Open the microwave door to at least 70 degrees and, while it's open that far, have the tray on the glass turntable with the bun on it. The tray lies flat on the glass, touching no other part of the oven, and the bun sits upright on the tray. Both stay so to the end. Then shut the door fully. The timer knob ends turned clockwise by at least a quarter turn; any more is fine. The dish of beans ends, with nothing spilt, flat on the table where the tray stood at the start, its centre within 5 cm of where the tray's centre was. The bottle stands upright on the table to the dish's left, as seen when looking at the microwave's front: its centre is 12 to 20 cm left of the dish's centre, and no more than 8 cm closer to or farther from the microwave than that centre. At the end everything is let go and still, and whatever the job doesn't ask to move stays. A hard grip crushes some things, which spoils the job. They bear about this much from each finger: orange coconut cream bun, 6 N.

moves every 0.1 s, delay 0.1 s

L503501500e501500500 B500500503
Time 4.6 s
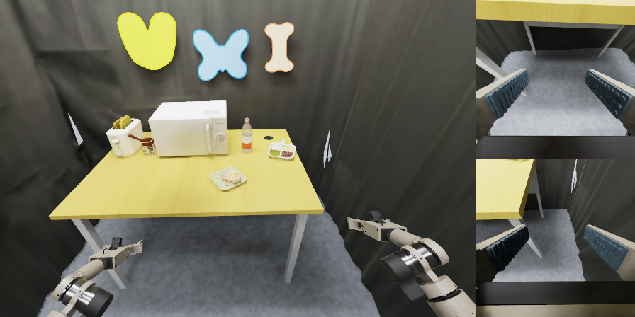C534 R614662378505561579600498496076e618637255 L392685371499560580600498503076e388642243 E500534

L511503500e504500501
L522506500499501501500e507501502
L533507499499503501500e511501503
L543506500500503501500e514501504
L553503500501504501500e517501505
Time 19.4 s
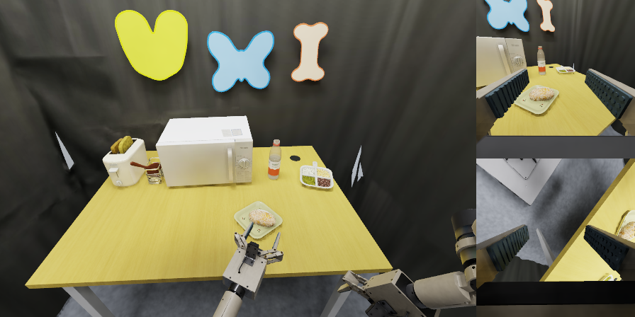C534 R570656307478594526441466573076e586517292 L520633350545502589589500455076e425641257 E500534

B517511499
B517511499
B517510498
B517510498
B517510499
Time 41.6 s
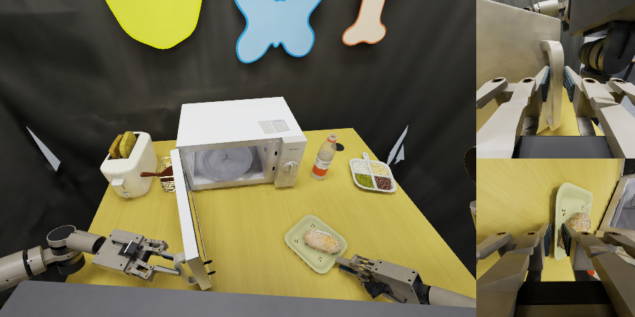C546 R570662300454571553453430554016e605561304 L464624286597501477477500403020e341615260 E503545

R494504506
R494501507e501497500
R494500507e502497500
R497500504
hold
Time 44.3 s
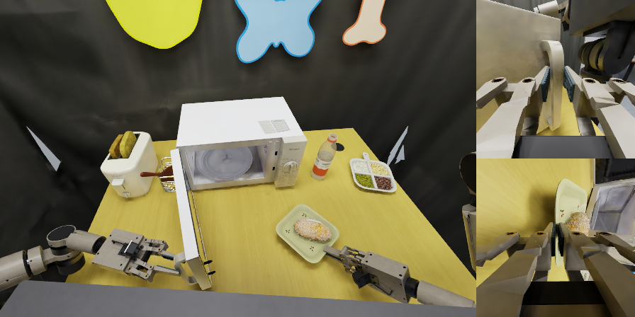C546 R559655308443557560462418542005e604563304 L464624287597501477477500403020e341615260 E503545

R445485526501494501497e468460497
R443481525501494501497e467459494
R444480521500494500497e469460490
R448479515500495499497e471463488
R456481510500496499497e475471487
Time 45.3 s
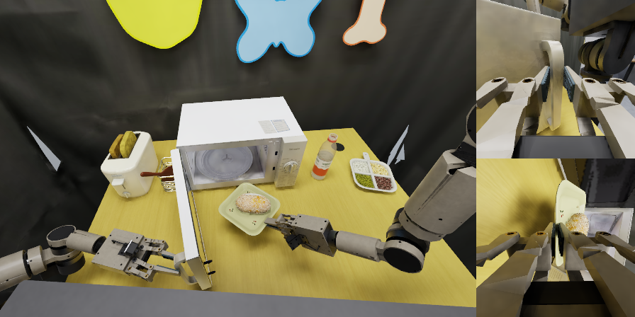C546 R518642322436558551455418536004e582535298 L464624287597501477477500403020e341615260 E503545

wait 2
R496499505e503501501
R488495516501503500497e509501504
R480490529502506500497e514502506
R477486534500506500497e516502506
R480485530499506501497e516501505
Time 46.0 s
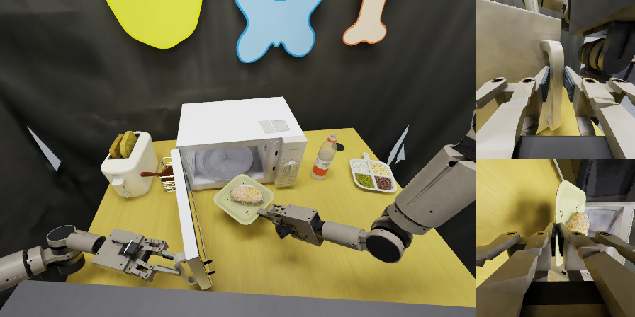C546 R512639331440557555456418537004e585535299 L464624287597501477477500403020e341615260 E503545

R488488520499504501497e511502504
R495495507e505500501
R499498502
hold
hold
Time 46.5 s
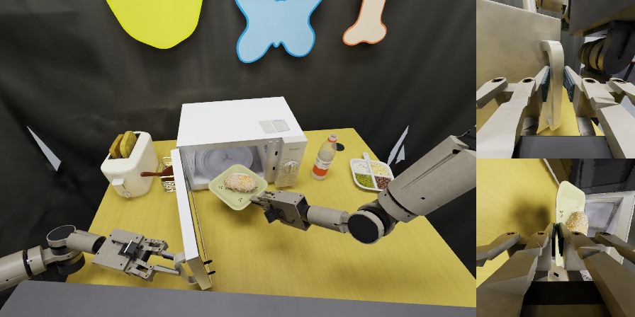C546 R508636338442558557459418540004e589536301 L464624287597501477477500403020e341615260 E503545

hold
R498501503e500503501
R493502512502501500497e498508502
R487504523503501499497e496514504
R481505532503501498497e495519505
R479504539502503499497e494523505
R478505543501504500497e493526505
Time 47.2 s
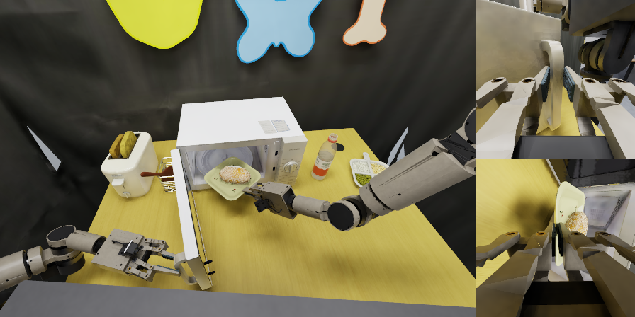C546 R502637350444556561458418538004e588543302 L464624287597501477477500403020e341615260 E503545

R480505544501505500498e492529504
R484505543499505501498e492529502
R488505541498506502498e493527501
R494505537498506502498e493525500
R497507528497504502498e495521500
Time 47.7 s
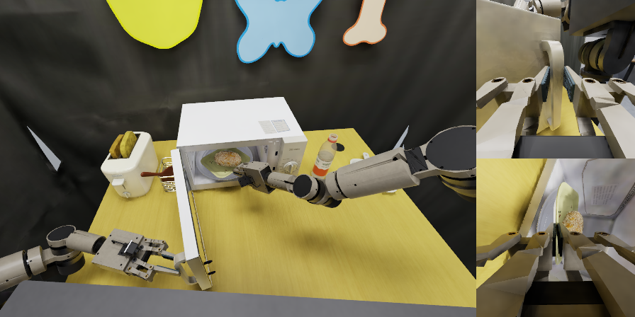C546 R493640375450556566463418543002e584557304 L464624287597501477477500403020e341615260 E503545

R500505521497504502499e496516499
R501504512498503501500e497509499
R500502504e499504500
hold
hold
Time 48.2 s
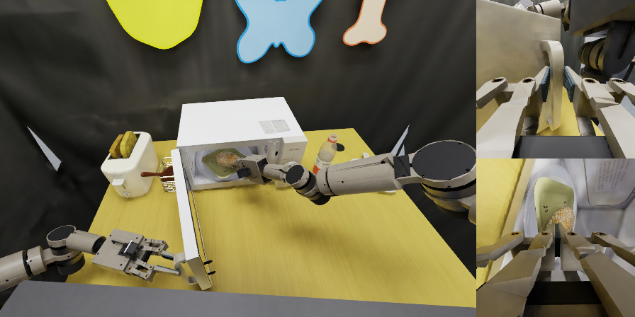C546 R493641381452557566466418546000e582563303 L464624287597501477477500403020e341615260 E503545

hold
hold
R498505503
R496510505
R495512505
R496510505
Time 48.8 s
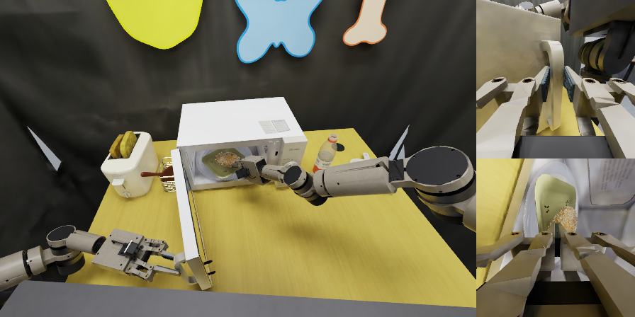C546 R492644383452558566466418546000e580566303 L464624287597501477477500403020e341615260 E503545

R498509502498499498500
R499509500495499496500
R499504501497500498514
R499499501500500500513
R500500500500500500512
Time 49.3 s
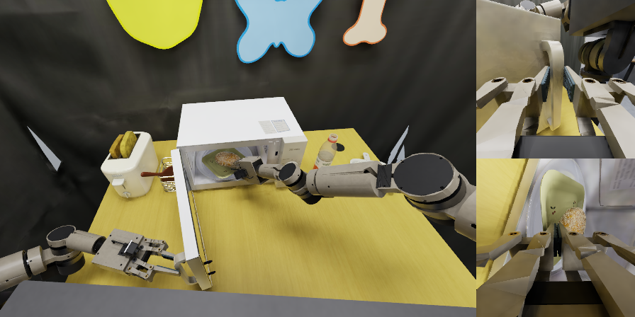C546 R491648384453562563463421550005e575567301 L464624287597501477477500403020e341615260 E503545

hold
hold
hold
R504498495
R507495491
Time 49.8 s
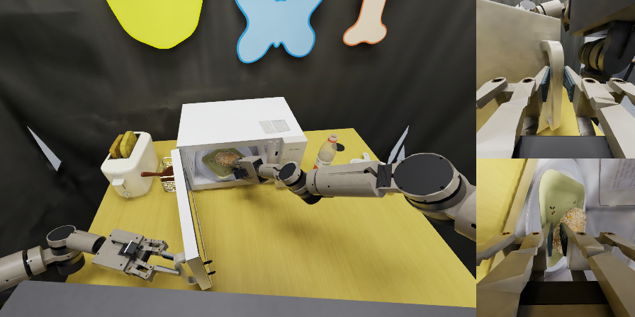C546 R492648383453562563463421549010e576566301 L464624287597501477477500403020e341615260 E503545

R508493491e509483504
R506495494e505487502
R507497494
R508497491
R508497490
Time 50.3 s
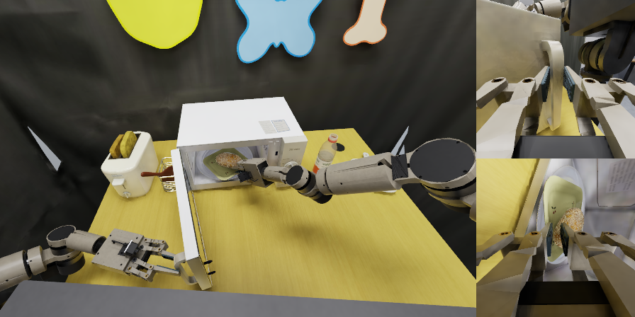C546 R495646379453562563463421549012e580560303 L464624287597501477477500403020e341615260 E503545

R507497491
R507497493
R506498494
R505498494
R506495493
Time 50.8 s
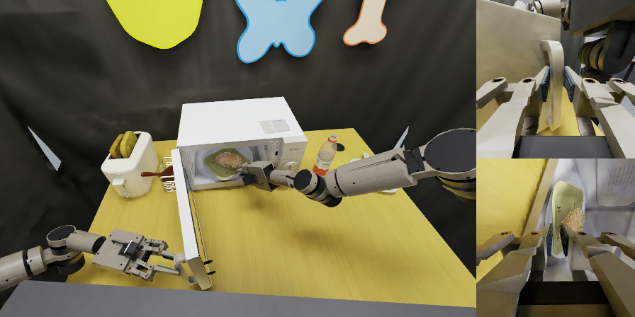C546 R499644374453562563463421549012e585557304 L464624287597501477477500403020e341615260 E503545

R506491492
R507490492
R507491492
R507491493
R504494496
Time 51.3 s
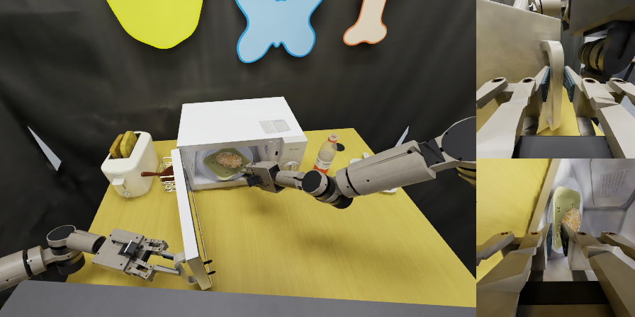C546 R502639369453562563463421550012e588551304 L464624287597501477477500403020e341615260 E503545

R501498499
hold
hold
hold
R498505503501500501488
R496510506501499501488
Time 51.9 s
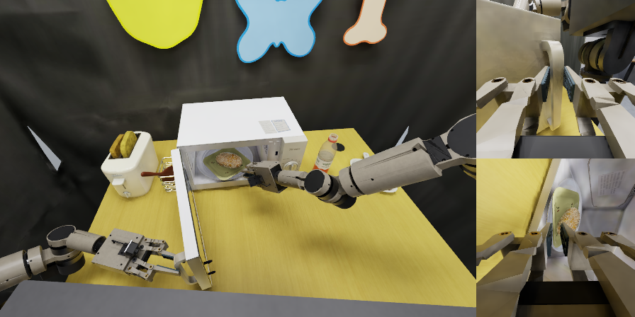C546 R502640370453561564463421549007e589552304 L464624287597501477477500403020e341615260 E503545

R496512506501499501494
R496511506501499501500
R495512506501499501500
R495512507502499501500
R495512506501499501500
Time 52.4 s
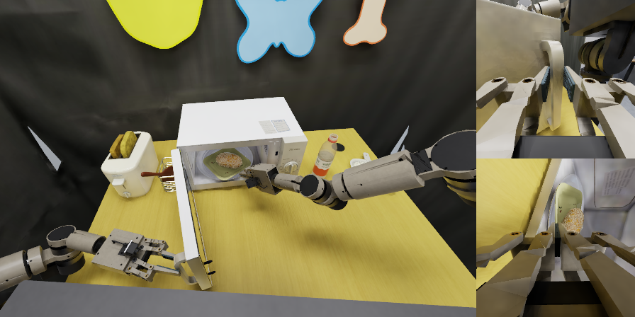C546 R500645373450559564464419546000e589560305 L464624287597501477477500403020e341615260 E503545

R495511506501499501500
R495506506
R496502506
R496500507
R495500507
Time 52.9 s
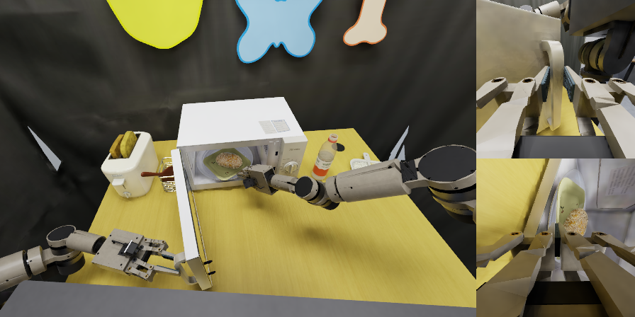C546 R497648377449557564464418545000e588567305 L464624287597501477477500403020e341615260 E503545

R495500507
R495500507
R495500507
R495500507
R495501507
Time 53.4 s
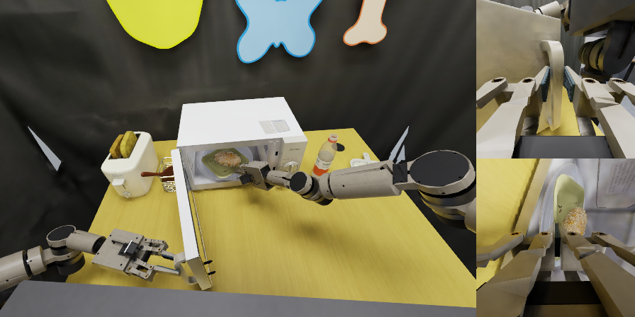C546 R494648381449557564464418545000e584569303 L464624287597501477477500403020e341615260 E503545

R495501507
R495500507
R495500507
R501497500
R506495492
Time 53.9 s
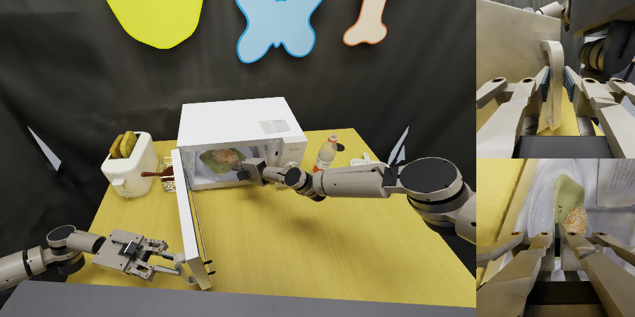C546 R492648384449557564464418545000e581571303 L464624287597501477477500403020e341615260 E503545

R509494491
R509493491
R509493491
R507494493
R506495493499500500515
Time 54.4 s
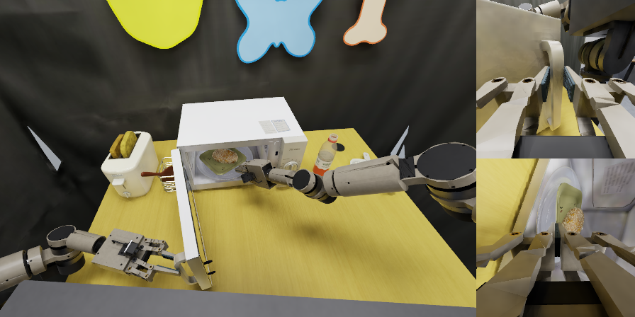C546 R496645379449557564464418545000e586564304 L464624287597501477477500403020e341615260 E503545

R505495492499501499515
R505495493499501499514
R504496494
R504497495
R504497495499501499500
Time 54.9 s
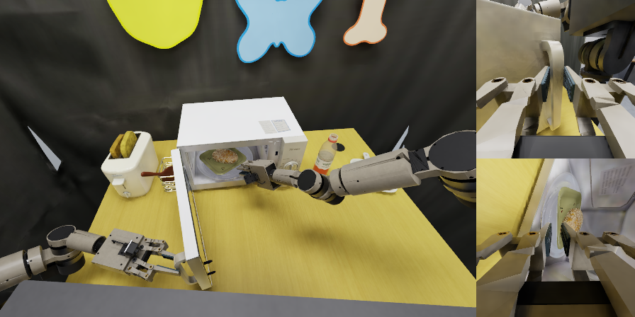C546 R499643375450559564464419546014e588559305 L464624287597501477477500403020e341615260 E503545

R504497495
R502497495
R502498496
R503498497
R502498498499501500500
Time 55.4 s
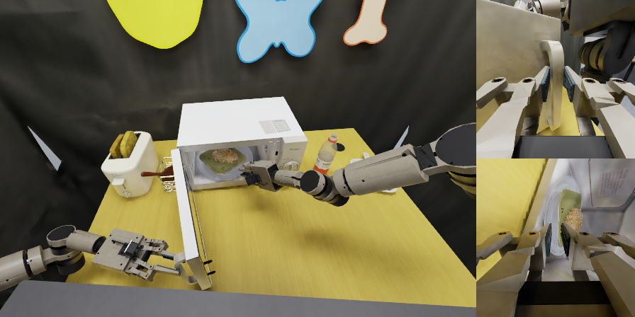C546 R500641373451560563464420547014e588555305 L464624287597501477477500403020e341615260 E503545

R502499498
R502498497
R502498497
R501499498
R501499498500501499500
